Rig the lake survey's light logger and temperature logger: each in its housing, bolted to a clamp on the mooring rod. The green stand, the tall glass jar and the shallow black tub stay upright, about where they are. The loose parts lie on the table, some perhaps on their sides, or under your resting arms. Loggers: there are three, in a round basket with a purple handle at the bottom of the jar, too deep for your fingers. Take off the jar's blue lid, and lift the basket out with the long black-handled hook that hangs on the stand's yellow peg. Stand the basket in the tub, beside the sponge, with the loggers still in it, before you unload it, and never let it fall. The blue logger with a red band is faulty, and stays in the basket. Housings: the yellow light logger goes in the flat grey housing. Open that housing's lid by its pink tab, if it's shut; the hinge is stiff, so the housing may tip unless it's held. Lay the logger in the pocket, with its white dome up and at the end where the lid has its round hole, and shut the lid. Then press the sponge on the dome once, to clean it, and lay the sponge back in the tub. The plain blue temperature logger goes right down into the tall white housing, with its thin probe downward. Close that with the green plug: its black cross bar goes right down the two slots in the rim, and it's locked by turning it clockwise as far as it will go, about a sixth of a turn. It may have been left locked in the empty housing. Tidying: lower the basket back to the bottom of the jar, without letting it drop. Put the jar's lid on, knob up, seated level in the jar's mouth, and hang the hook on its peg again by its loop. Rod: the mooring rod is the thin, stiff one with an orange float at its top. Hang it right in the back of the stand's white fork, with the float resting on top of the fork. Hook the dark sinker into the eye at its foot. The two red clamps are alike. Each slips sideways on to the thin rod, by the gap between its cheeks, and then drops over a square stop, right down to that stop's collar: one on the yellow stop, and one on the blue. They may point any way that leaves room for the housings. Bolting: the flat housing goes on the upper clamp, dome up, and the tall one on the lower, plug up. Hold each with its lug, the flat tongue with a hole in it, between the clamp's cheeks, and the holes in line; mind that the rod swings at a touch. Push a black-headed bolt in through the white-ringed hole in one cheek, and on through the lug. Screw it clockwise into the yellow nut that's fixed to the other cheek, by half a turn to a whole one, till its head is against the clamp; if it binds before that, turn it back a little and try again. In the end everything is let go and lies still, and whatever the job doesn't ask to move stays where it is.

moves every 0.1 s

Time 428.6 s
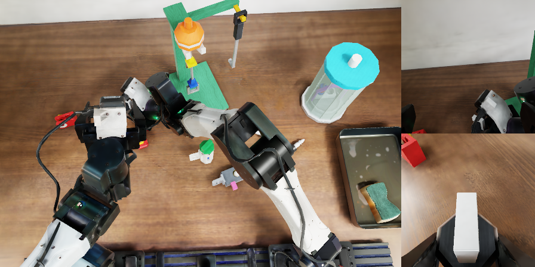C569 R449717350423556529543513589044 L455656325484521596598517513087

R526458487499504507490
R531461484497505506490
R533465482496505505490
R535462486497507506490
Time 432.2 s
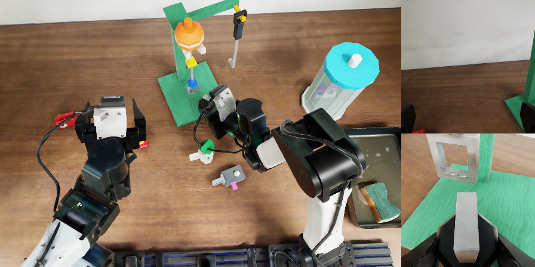C569 R503713350438541567575503566044 L455656325484521596598517513087

R490495501503500499490
R492495501
R495495502
R497495502
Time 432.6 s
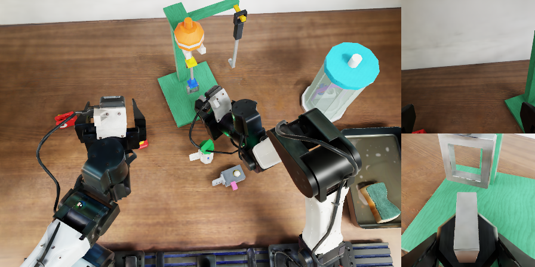C569 R501713350439541568575502567044 L455656325484521596598517513087

R498495501
R498495501
R498495500
R499495500
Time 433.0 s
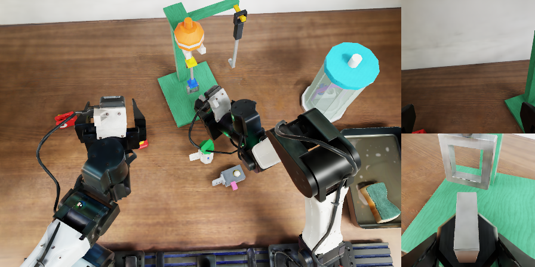C569 R501713350439541568575501566044 L455656325484521596598517513087

R499495501
R500496501
R500496501
R499496500
R500496500
R500496501
R500496501
R500496500
R500497500
R500497500
R500497500
R498496503
R496495505
R496495505
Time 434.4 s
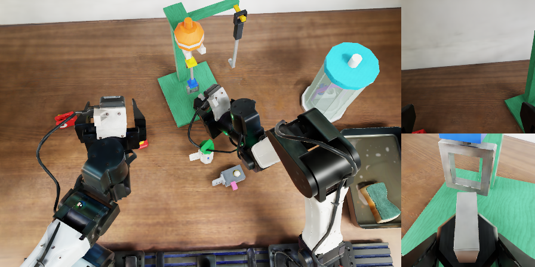C569 R500712351439540568575501566044 L455656325484521596598517513087

R496497505
R495499505
R495500505499500498490
R494503505
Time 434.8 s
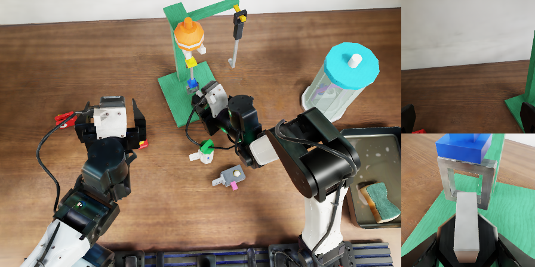C569 R499711353439540568575501566044 L455656325484521596598517513087

R497503503
R498503502
R500505501
R500506500
R500506500
R500506500
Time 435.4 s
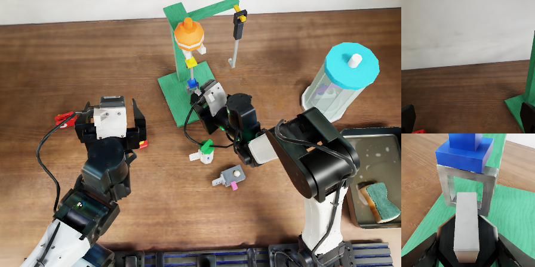C569 R498710354439540569575500566044 L455656325484521596598517513087

R500505500
R500505500
R500505499
R500504499
R500505499
R500504499
R500504499
R500504499
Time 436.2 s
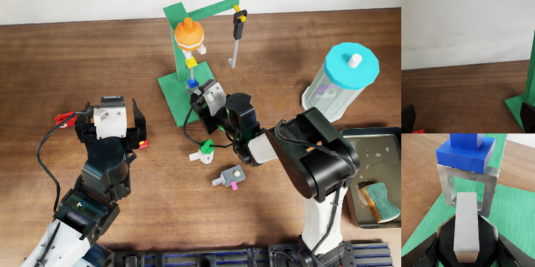C569 R498710354439540568575500566044 L455656325484521596598517513087

R500504499
R501503500
hold
hold
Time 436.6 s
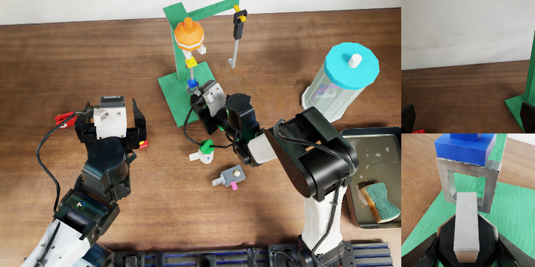C569 R498711354439541568575500566044 L455656325484521596598517513087

hold
R500500501
R499501501
R498500502
R498500502
R497499503
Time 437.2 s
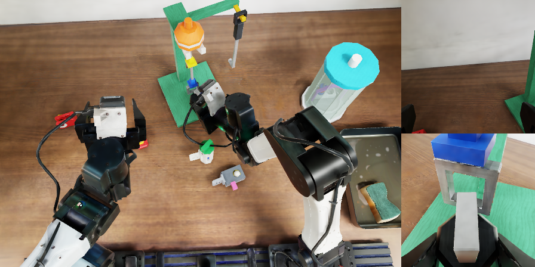C569 R498711354439541568575500566044 L455656325484521596598517513087

R496499503
R496500503
R496500503
R496500503
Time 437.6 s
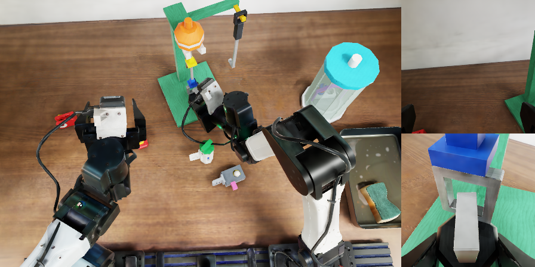C569 R497712355439541568575500566044 L455656325484521596598517513087

R496499503
R496499504
R496499504
R495499505
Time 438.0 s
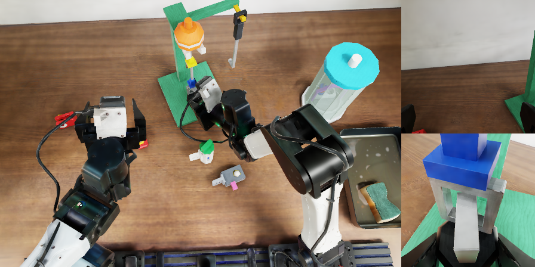C569 R496711357439541568575500567044 L455656325484521596598517513087

R495500504
R495500505
R495500504
R497500503
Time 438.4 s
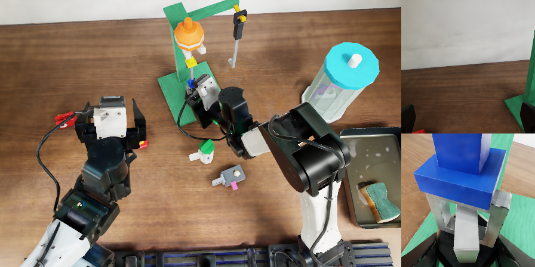C569 R494712358439541568575500567044 L455656325484521596598517513087

R498499501
hold
hold
R499502500499500500490
R499505500
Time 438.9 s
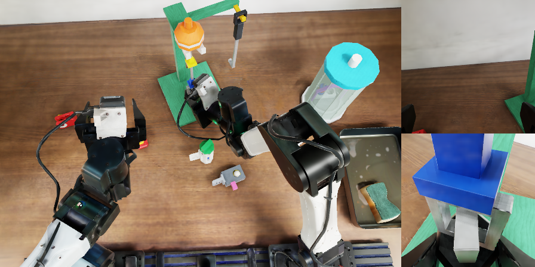C569 R494712358440542568575500567044 L455656325484521596598517513087

R499507500
R499508499498500500490
R499504500
hold
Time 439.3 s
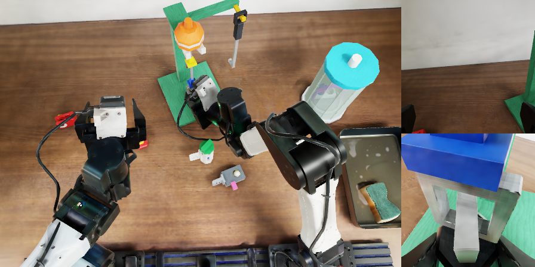C569 R494714358440543567575500567044 L455656325484521596598517513087

hold
hold
hold
R500501499500500500531
R500501499500500500531
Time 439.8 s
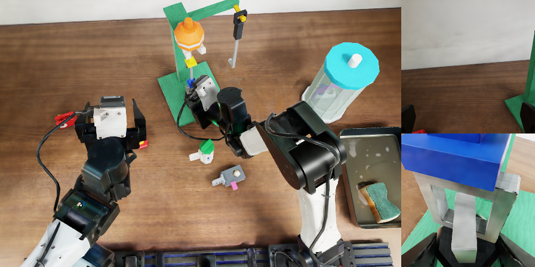C569 R494714358440543567575500567060 L455656325484521596598517513087

R500501499500500500526
R500502499
R500502499
R501502499
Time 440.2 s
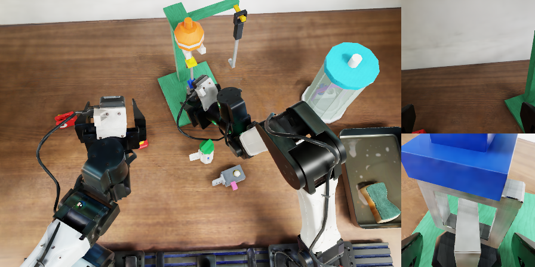C569 R494714358440542567574500567074 L455656325484521596598517513087

R501502499
hold
hold
R501502499
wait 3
R507499499499501500500 L490511500498499500506
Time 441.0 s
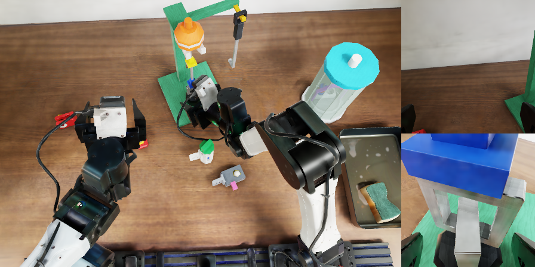C569 R494714358440542568574500567074 L455656325483521596598517513088

R513498498499502500500 L481521501496498500506
R517496494 L474532499493497500500
R519492490 L474538496492499499500
R519485491 L476536495492500498500
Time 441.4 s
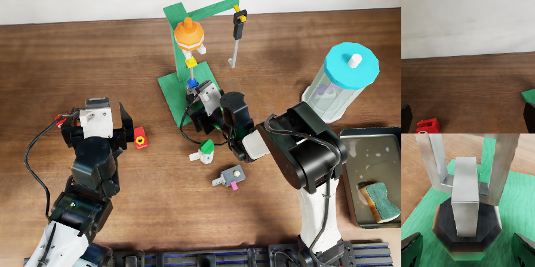C569 R497718355441546566575501566074 L445663326477526594597517519092

R515477493503501502500 L477536494492500498500
R511476493504500502500 L477538494492500497500
R510478492503499502500 L478539493492500497500
R508481494503499501500 L478538494492500496500
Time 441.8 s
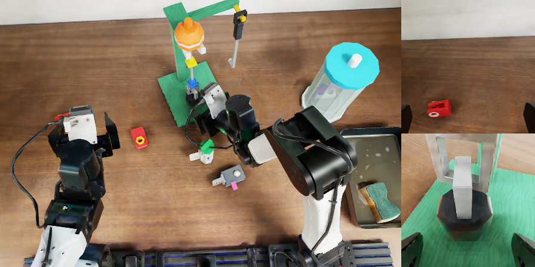C569 R500715352442545567576501565074 L434673324473534590596515523092

R506483498503499501500 L478537496493500495500
R504485499503499501500 L478539497492499495500
R504487499 L480543498492500495500
R504487499 L480543500492500494500
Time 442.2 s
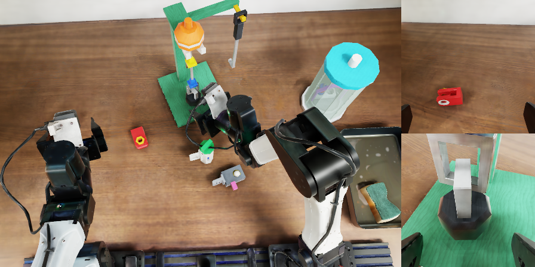C569 R500714352441545567576501565074 L424683324469540586595511529092

R504486500 L480543500492500494500
R503488500 L481544503493501494500
R502493500 L482544505494501495500
L484545505493502495500
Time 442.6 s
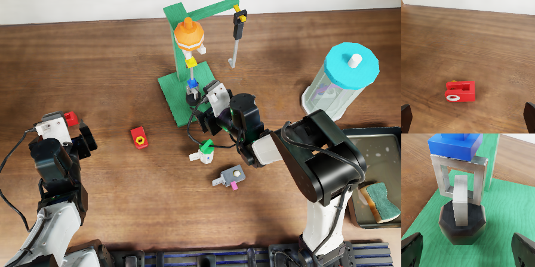C569 R501710352440543568575500566074 L415693328468544584594506533092

R501502499 L486543504493502495500
L489537505494503495500
L492529506496503496500
L493520507498503497500
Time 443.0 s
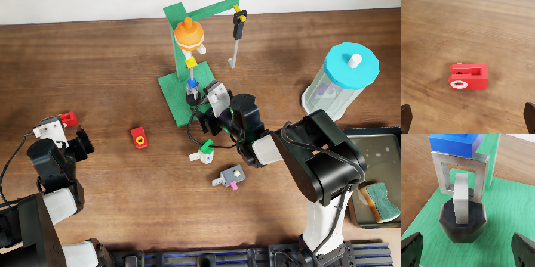C569 R501711352440543568575500566074 L410705329470551581594502534092

L496509507
L498505509
L499504511500503501500
L499505511
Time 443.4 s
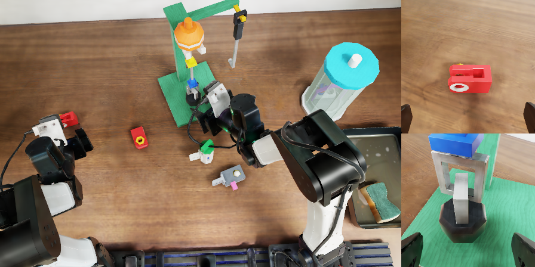C569 R501711352440543568575500566074 L408708331471551581594501533092

L499505510
L500505509
L500505509
L501505509
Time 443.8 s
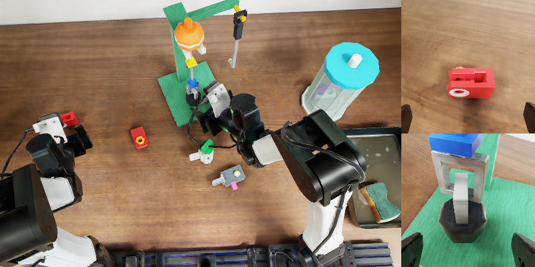C569 R501711352440543568575500566074 L407709333471551581594501533092

L502504507
L502501505
L503500504
L503500504
L503500503
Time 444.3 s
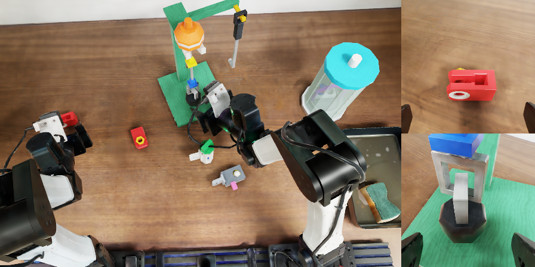C569 R501711352440543568575500566074 L407710334471551581594501533092

L502500503
L502500502
L502500502
L502500501
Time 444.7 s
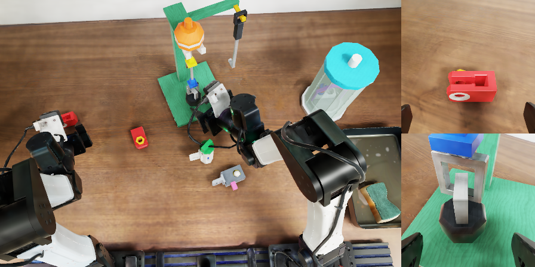C569 R501711352440543568575500566074 L407710335471551581594502533092

L502500501
L502500501
L502500501
hold
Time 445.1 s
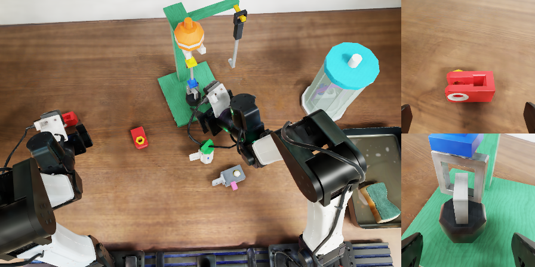C569 R501711352440543568575500566074 L407710335472551581595502532092

hold
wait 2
L499511505499500499500
L498520509497500499500
L498526509496500498500
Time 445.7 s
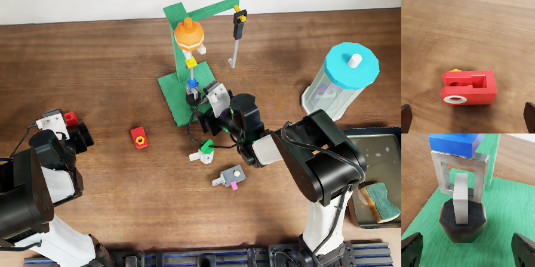C569 R501711352440543568575500566074 L407714337472553580595502531093

L497516511499500499500
L495506513
L495501513502500501500
L496499509
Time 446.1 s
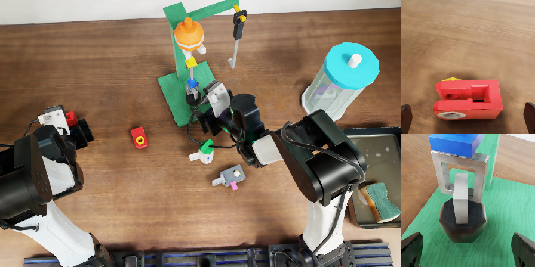C569 R501711352440543568575500566074 L406716342473552581595502531093

L498503505
L498503505501500500500
L498504506
L497505506
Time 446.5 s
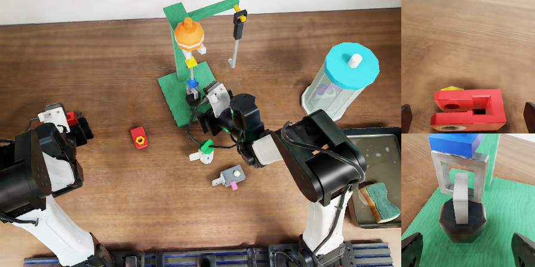C569 R501711352440543568575500566074 L405717344472551582595502531093

L497505506
L498503504
L499502501
hold
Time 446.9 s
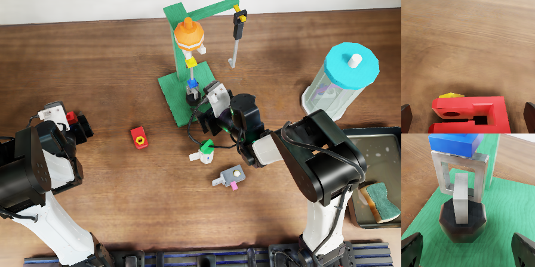C569 R501711352440543568575500566074 L404718345472551582595502531093

hold
L500501499500499500460
L500501499500499500460
L500501499500499499460
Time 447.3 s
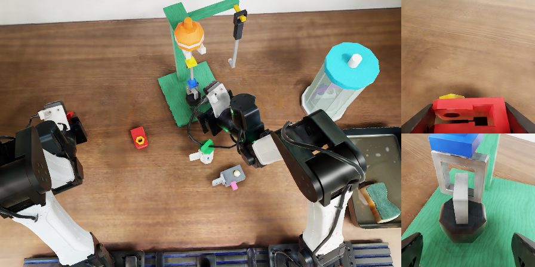C569 R501711352440543568575500566074 L404718346473550582595502531055

L499502498499499499460
L499502498499499499460
L499501499500499499460
L499501499500499499460
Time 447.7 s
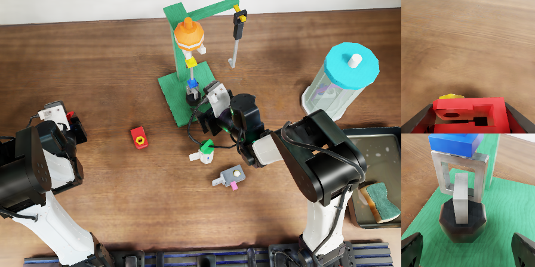C569 R501711352440543568575500566074 L404718346473550582595502531054

L500501499
L500501499
L499501499
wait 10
R507487500500496499505 L500495500500500501490
R514475500500492497505 L500489502502500501490
R518450499503486497500 L499474503504500502490
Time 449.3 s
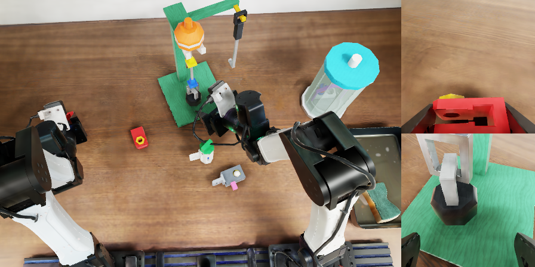C569 R506712350441551563574502567078 L404718345473551582595501531054

R516429497507480498500 L498460505506500503490
R509418491510474500500 L497449506507500504490
R504413486513471501500 L497443507508500504490
R499423480513471502500 L506449500506504507490
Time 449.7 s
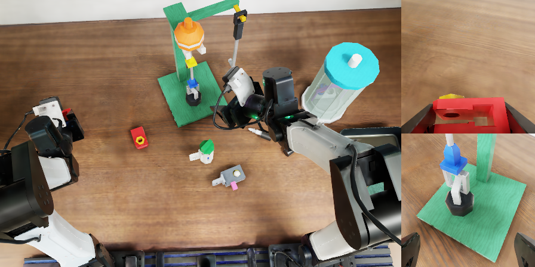C569 R514693346432555549560503580078 L405709345473551581595501531054

R496432478514473503500 L515455496505507510490
R495440477513475503500 L523463491502510512490
R496444475512477503500 L528470487500512513490
R496444474512478503500 L527469488501512515490
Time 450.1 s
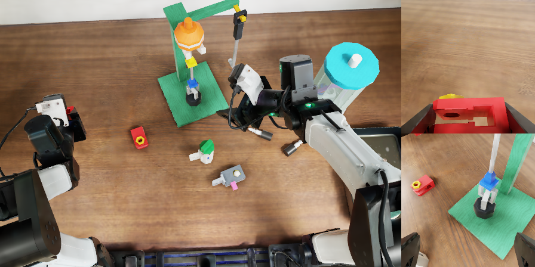C569 R515680337423554534542503591078 L412701342477550584597508522054

R497444474513478504500 L526466490502513516490
R498446472513478504500 L526467491503513516490
R499449471513479505500 L525470490503513516490
R499451470514479505500 L525473490503513516490
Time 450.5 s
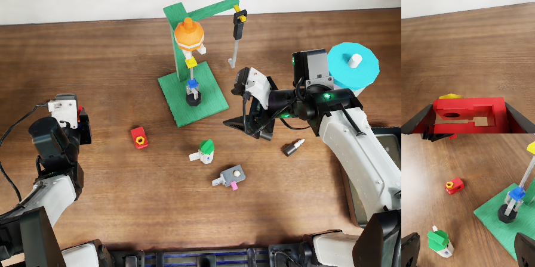C569 R516669326417553519524504597078 L420693339482547587598519510054

R500454469514478505500 L527474488503514517490
R502456467513476505500 L529473488504515518490
R501463476514480506500 L525477489504513516490
R499471483514478507500 L527478488505514517490
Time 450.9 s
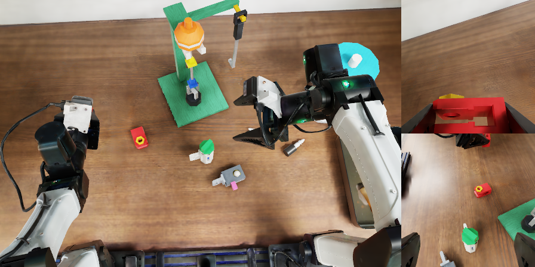C569 R518659313414552502505504600078 L428687335489543590595532496054

R499482483508477506500 L530479486505515518490
R494489489505476506500 L535479484506517520490
R490493496507477506500 L535478484507518521490
R480499499509484506500 L534482483507518521490
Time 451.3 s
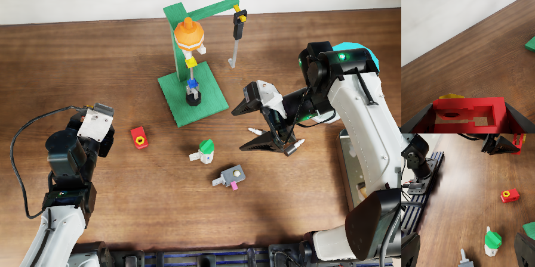C569 R518658308415549482484509598078 L440681331500538593586547481054

R471505499510489506500 L533484483508518521490
R476503497506494505500 L534486483508518521490
R487500493498498503500 L534488483509518521490
R494495495497500503500 L533489483510518520490
